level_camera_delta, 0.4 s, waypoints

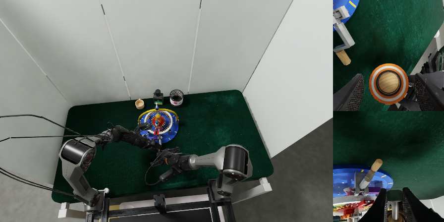R -46 949 324, -41 79 46, -83 -11 -55, 17. L -72 926 357, 76 65 -4, 62 -73 -29, 57. Camera 1051, -1 85 53, 100 1 0

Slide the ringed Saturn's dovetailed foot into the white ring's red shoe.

R500500500500500500486 L504502501501500499502
